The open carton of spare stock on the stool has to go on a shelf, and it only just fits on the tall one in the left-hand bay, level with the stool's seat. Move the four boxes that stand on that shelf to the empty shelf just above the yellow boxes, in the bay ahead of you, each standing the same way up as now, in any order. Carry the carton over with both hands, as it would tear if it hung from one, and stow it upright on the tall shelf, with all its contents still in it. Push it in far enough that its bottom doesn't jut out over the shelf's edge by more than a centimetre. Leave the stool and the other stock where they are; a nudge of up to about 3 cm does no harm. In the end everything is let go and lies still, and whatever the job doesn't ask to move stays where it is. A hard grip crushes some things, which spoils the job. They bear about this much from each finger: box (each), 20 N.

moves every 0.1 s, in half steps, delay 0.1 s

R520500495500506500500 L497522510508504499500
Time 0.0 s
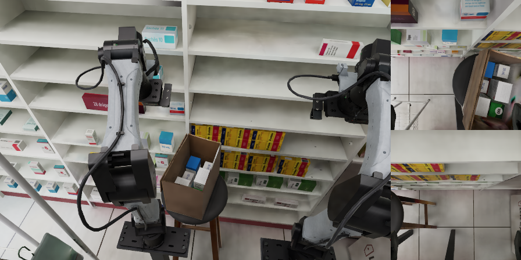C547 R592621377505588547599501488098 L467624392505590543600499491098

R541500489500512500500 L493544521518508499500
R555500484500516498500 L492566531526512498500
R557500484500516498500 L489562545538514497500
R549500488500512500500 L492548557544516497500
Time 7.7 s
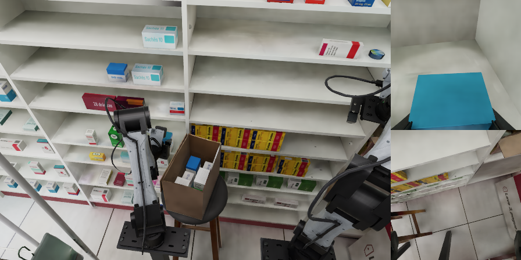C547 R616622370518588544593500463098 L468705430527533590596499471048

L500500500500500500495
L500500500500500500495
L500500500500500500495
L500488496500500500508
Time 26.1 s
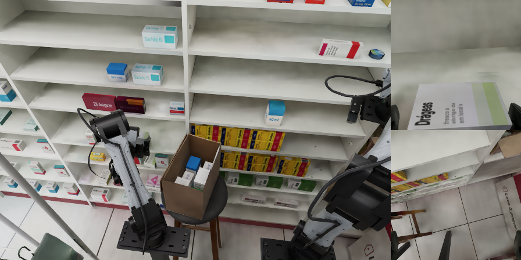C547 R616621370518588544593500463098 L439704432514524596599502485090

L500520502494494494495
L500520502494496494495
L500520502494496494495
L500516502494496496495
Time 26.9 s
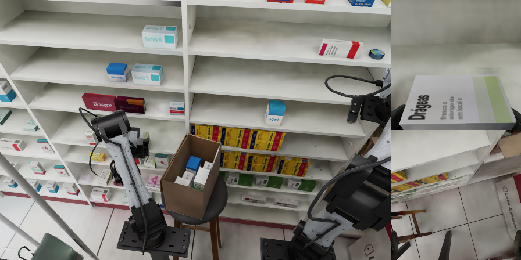C547 R616621370518588544593500463098 L439706432512527595599499488075

L498500500500500500495
L500500500500500500495
L500500498500500500495
L500500498500500500495
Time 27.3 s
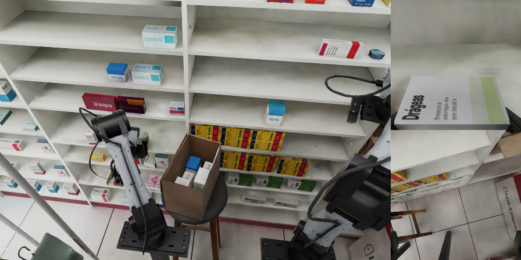C547 R616621370518588544593500463098 L439706433512527595599499488069

L500500498500500500495
L500500498500500500495
L500500500500500500495
L500500500500500500495
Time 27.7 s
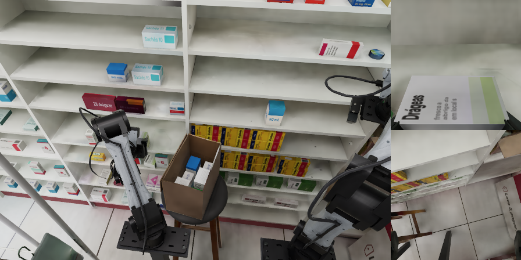C547 R616621370518588544593500463098 L439706433512527595599499488064

hold
hold
L500488494500500500508
L499476490
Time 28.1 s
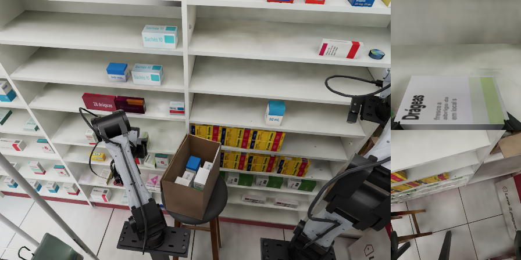C547 R616621370518588544593500463098 L439706433512527595599499488063

L501476490
L502478496
L498478502
L496478502
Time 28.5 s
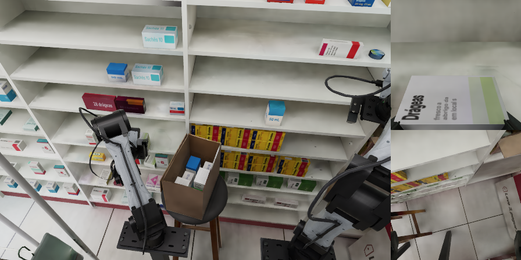C547 R616621370518588544593500463098 L440706431512529595599498488063

L496478502
L496478502
L496478504
L496482504506502504500
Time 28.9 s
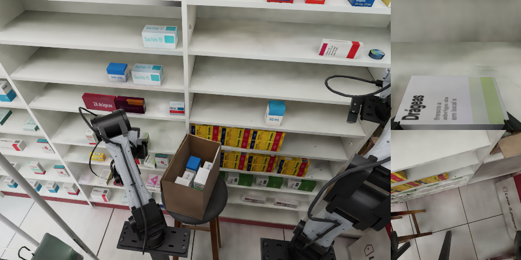C547 R616621370518588544593500463098 L440705431513529595599497488064

L498488502
L498494500
L500494500
L500496502
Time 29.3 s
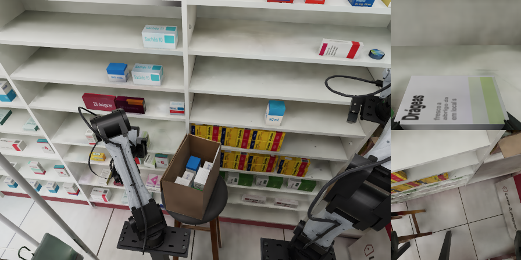C547 R616621370518588544593500463098 L440704431513528595599498487064

L500496502
hold
hold
hold
